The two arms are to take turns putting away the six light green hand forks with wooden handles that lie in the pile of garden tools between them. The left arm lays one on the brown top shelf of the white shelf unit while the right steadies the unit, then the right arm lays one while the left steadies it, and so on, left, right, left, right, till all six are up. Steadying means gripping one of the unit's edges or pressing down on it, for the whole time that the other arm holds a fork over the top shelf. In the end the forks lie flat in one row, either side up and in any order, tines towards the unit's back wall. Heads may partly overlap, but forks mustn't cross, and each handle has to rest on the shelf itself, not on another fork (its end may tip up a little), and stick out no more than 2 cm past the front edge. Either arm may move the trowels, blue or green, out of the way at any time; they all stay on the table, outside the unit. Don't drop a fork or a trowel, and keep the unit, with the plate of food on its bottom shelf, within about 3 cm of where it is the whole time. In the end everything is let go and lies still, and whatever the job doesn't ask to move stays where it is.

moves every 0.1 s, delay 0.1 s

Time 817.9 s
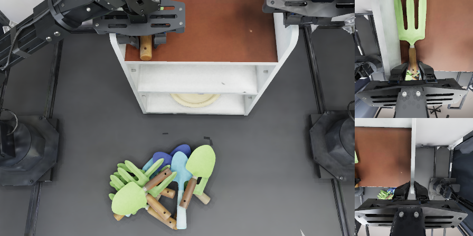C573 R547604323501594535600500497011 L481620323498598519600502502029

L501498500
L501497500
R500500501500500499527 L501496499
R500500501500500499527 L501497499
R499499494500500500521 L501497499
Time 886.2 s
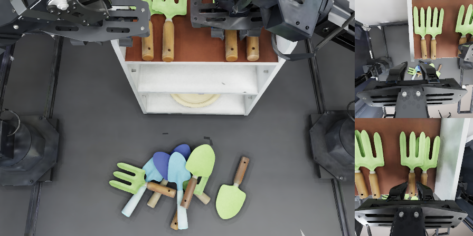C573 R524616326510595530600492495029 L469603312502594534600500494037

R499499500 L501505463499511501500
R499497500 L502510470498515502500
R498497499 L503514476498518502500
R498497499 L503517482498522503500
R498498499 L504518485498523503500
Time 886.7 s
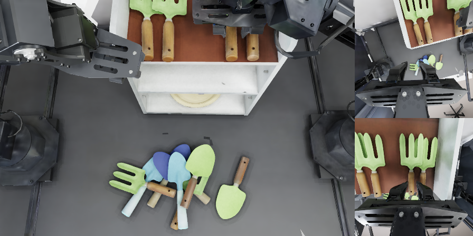C573 R525614325509595530600493494029 L470605301511594532595499469037

R497499500 L504519487498522503500
R496500499 L504520488498522503500
R496500499 L504520488498523503500
R497499499 L504519488497523503500
R497499499 L504519488497522503500
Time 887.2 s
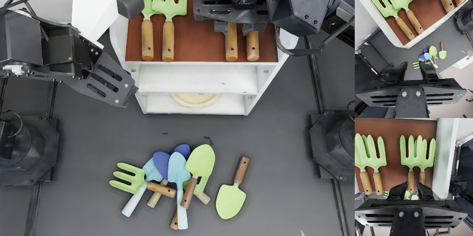C573 R525611325508595530600493494029 L471610297521595524578499437037

R497498499 L504520489497522503500
R497497499 L504519491498521502500
R496497498 L504520492498521503500
R497497499 L504520491497521503500
R498497499 L504520491497522503500
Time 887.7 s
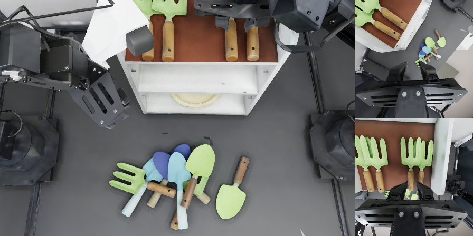C573 R525607324508595530600493494029 L472615293526595514551499414037

R498497499500499499500 L503520492497521503500
R499496499501498500500 L503519491498521503500
R499497498501498501500 L503519491498521504500
R500496499501498501500 L503520490497521504500
R502493499501498502500 L503520491497521504500
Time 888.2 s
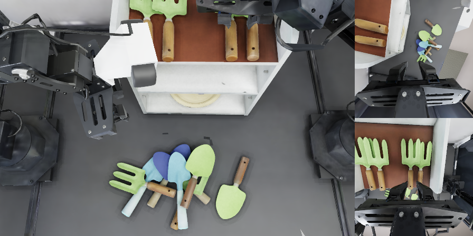C573 R525605324507595531600494494029 L473620290528596504521499402037

R504491499501498502500 L503519491497521503500
R505490499502498502500 L503519490497521504500
R505491499502498502500 L503519490497521504500
R505491499 L503520490497521504500
R505492499501499501500 L504523490497521505500
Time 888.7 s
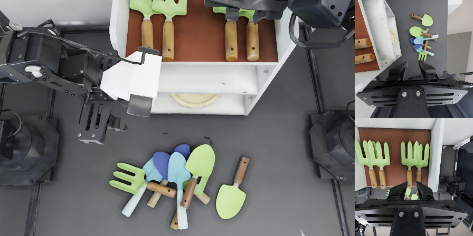C573 R527601324504594534600498496029 L474625286526596493482498402037

R505494499501499501500 L504523490497521505500
R506492500 L504523490498521505500
R505493499501498501500 L504521491498519505500
R504496499 L503520491497516505500
R504496499 L503518492497514505500
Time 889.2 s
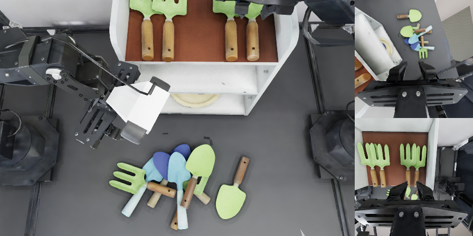C573 R530598323502594535600500496029 L475630283520597486451498413037

R504498500 L502518492497513505500
R504498499 L502518493497513506500
R504499500500499500500 L502518493497513505500
R503500500 L502515494497509505500
R502501500 L501512495497504504500
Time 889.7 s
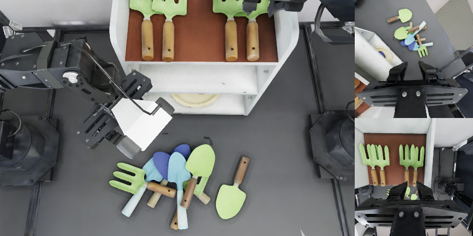C573 R532596323500593536600501496029 L476633281515597482435497424037

R500503500 L501510496498501504500
R499504500 L501509497497500504500
R498504501 L501509497497500504500
R498504501 L501509497497500503500
R498504501 L500506498498500502500
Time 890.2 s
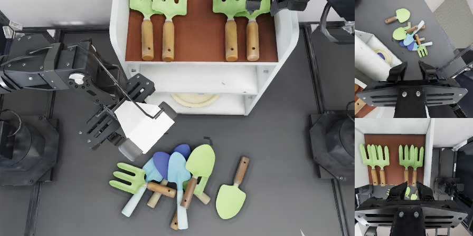C573 R532596323500593536600501496029 L476634280514597481434495425037

R498503500 L500505499
R499503501 L500503500
R499503501
R499502500
hold
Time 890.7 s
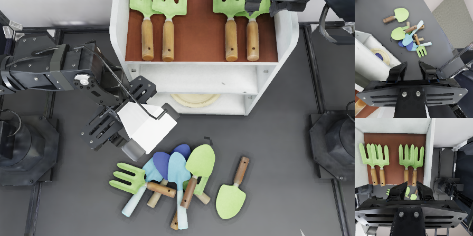C573 R532596323500593535600501497029 L476636280512597480434493425037

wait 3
R502500500 L501504497500508501500
R506498500 L501508494500516501500
R509497500 L502510492500521501500
R512495500500501500500 L502510491500522501500
R514494500500501501505 L502509490501522501500
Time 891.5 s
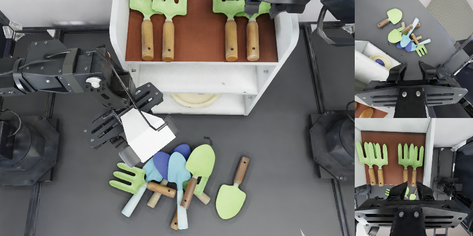C573 R533597323502594535600499497029 L477640279505597478419491442037

R515494500500501501505 L502508489501522501500
R514495500500501501506 L503507489500523500500
R514495501 L503507489500523500500
R513496501 L503507489500523500500
R513496501 L503507489501523499500
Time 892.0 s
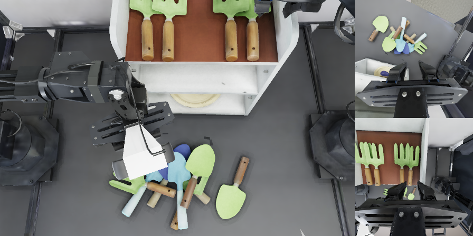C573 R538596323503594535600498497036 L477645275495597478404489473037

R513497501 L503507489501523499500
R513497500 L503507489501522500500
R514497501500501501506 L502507490501522500500
R513497500500501501506 L502506490501523500500
R513497501500501501505 L503507490501523499500
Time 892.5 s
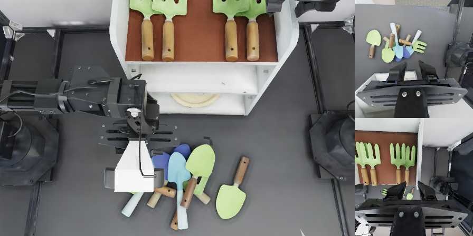C573 R542596323503594534600498497041 L478650272487597481401489508037

R512498500 L503507489501523499500
R512500501 L503507489501523499500
R511501501 L502507490502523499500
R509503501 L503506490502523499500
R507504500 L503506490502523499500
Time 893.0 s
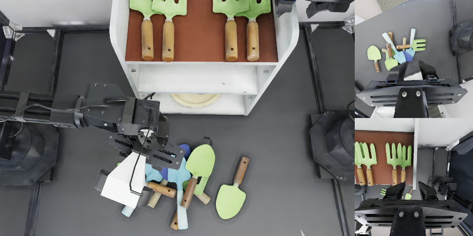C573 R546597323503594534600498497042 L479656268482597487410489542037

R505506500 L502507490501523500500
R504505500 L502507491501523499500
R503506501 L502506491501523499500
R503505501 L503506490502522499500
R502505501 L504506489502523498500
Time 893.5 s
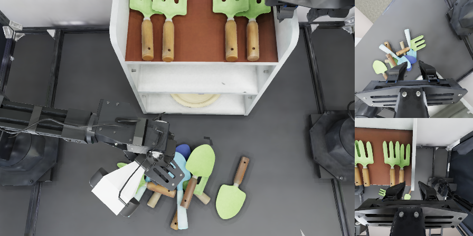C573 R547600323503594534600498498042 L479661265478597495430488571037

R502505501 L504507489501523498500
R502504500 L503507490501523498500
R502503500 L503507491501523498500
R502503501 L502507491501523498500
R501503501 L502508490502523499500
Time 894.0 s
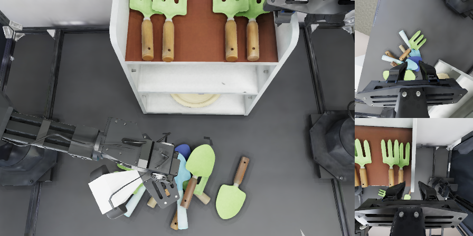C573 R547603323503594534600498498042 L481665262479598502456489589037

R501502501 L501509490502523499500
R502502501 L500510490502523499500
R502502501 L500510491501522499500
R502502501 L500510492501522499500
R502500501 L500509492502521499500
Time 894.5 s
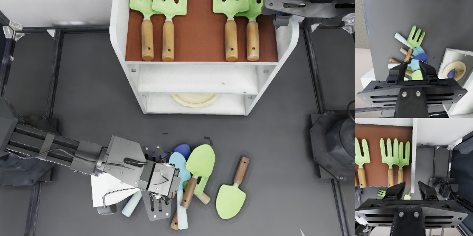C573 R547605323503594534600498498042 L482670259483598509493489599037

R502500500 L500508493502519499500
R502499501 L500507494502516500500
L500506495501514500500
R501499501 L499505494501514499500
R502499501 L499505495501513499500
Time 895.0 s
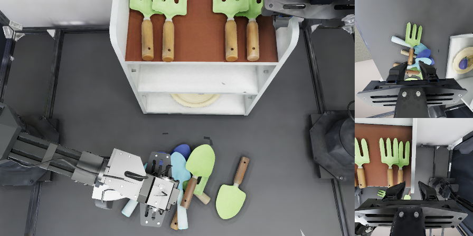C573 R547605323503594534600498498042 L482674257487598513517489598037

L498503495501511499500
L499502496501508499500
L498500497501505500500
L498499498
L498498499
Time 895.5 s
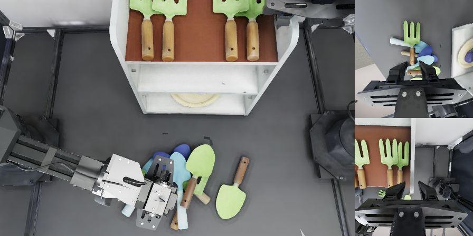C573 R548605323502594534600499497043 L483675255489598514527489596037

L498498499
L498497498
L498498499
L498497499
L499498500
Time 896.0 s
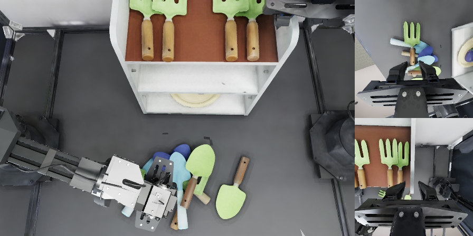C573 R548605323502594534600499497043 L482675255488598515528488595037

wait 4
L502505500
L504511499502500499500
R500500500500500500495 L505525500503500499500
R500500499500500500495 L505539501504500501500
L503537501504500501500
R500500500500500500495 L501536503503500501500
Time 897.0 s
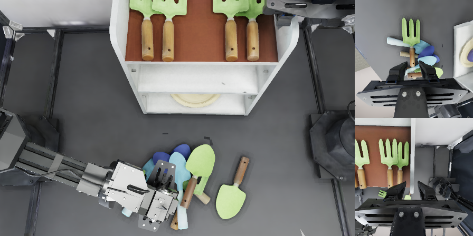C573 R548605323502594535600499496038 L483684255490598519529484594037

R500501500500500500495 L500536503
R500500500500500500493 L499532503
R500500500500500500495 L499528503
R500500500500500500491 L500518502
R500499500500500500493 L500511503
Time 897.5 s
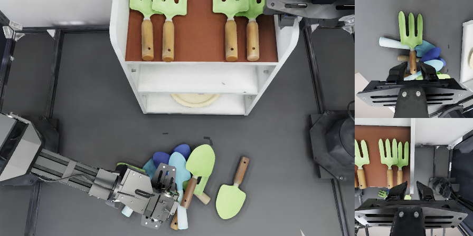C573 R548605323502594535600499496027 L483694256490597521530483594037

L499507502
L500506502
L500506502
L500506502
R499500500500500500494 L500504501500499500492
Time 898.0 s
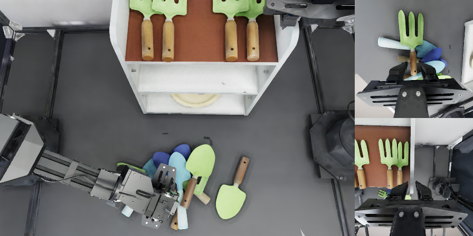C573 R548605323502594534600499496024 L483696256489597521530483594037

R499499500500500501494 L500502502501499500492
L500501501500499500495
hold
hold
hold
R499500500500500500481 L500500501500500500470
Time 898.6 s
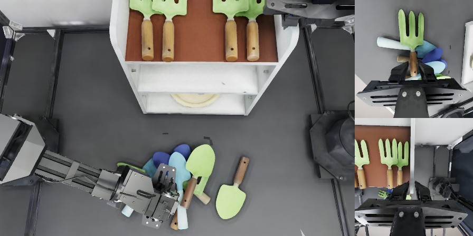C573 R548605323502594534600499496019 L483696256490597521530483594030

R500500500500500500481 L500500501500500500470
R501500500500500500489 L500500500500500500481
R501500500500500499489 L500500500500500500481
R501500500500500500489 L500500500500500500481
L500495500
L500491500
L500477500
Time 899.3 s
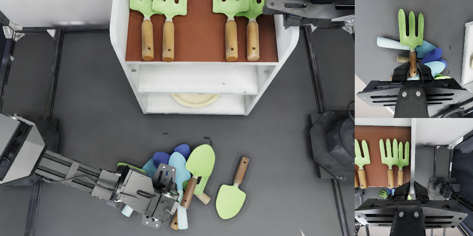C573 R548605323502594534600499496011 L482696256489597522530483594020

L501468500
L504466499
L505468499
L505470498
L505472498
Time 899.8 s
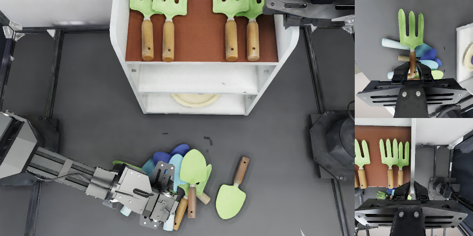C573 R548605323502594534600499496011 L482688257487597522529482594020

L505475498
L504478498
L504479499
L504480499
L504480498
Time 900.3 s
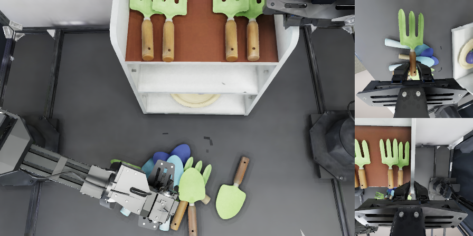C573 R548605323501594535600500497011 L482683257487597522529482594020

L504480498
L504482498
L504485499
L504488498
L504489498
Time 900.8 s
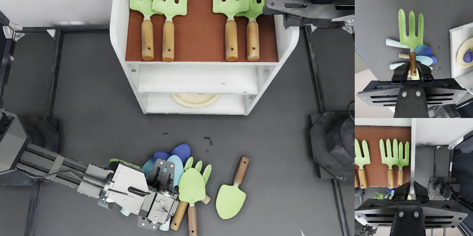C573 R548605323501594535600500497011 L482680257487597522529482594020

L504489498
L504489498
L503491499
L502495499
hold
hold
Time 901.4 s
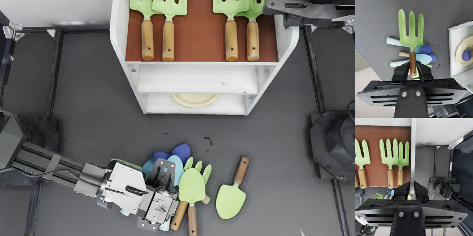C573 R548605323501594535600500497011 L483678256489597521529483594020

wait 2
L500499500500498500490
L500498501500496501490
L501495502500489501490
L502494502501484501490
L502493503501480502490
L502495503501478503490
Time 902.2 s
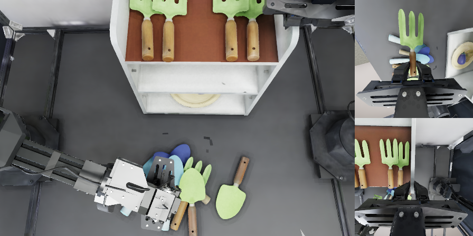C573 R548605323501594535600500497011 L484673257487597520513482598020

L502496503501477503490
L501497503501478503490
L502496503501478503490
L502497502501477503490
L502496502501477504490
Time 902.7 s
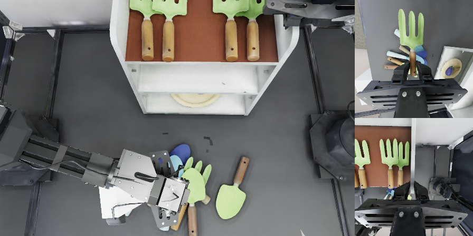C573 R548605323501594535600500497011 L485668258479597515479481596020

L502496502500477504490
L502496502500477504490
L503495503500477503490
L502496502500478503490
L503496502500478503490
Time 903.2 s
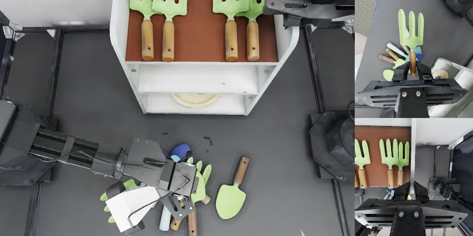C573 R548605323501594535600500497011 L486663260473596508447479582020

L503496501499477503490
L503496501499477503490
L503495501499477503490
L503496501499477504490
L503496501499478503490
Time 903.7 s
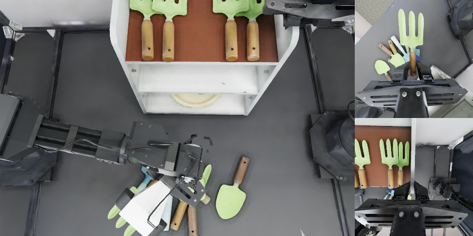C573 R548605323501594535600500497011 L488659261471596498422478559020

L504495501498478503490
L504494501498477503490
L504494501498477503490
L504494500498477502490
L504493500498478501490
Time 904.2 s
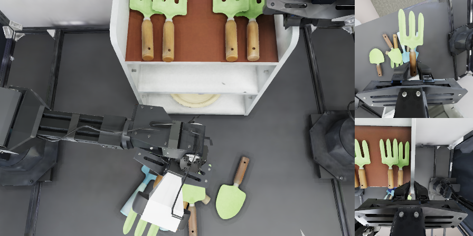C573 R548605323501594535600500497011 L489655262470595487407475528020

L504491500498478501490
L504488500498478500490
L504486501498477500490
L504485501497477499490
L505486501497477499490
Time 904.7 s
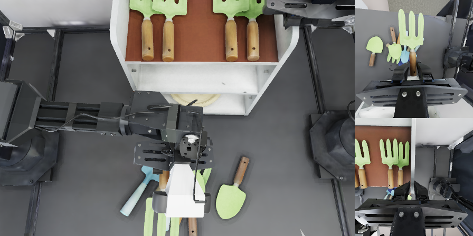C573 R548605323501594535600500497011 L490652263474594478404473498020

L505487500497477499490
L503489500497477500490
L502490501497478500490
L502490501497477501490
L503490501498477500490
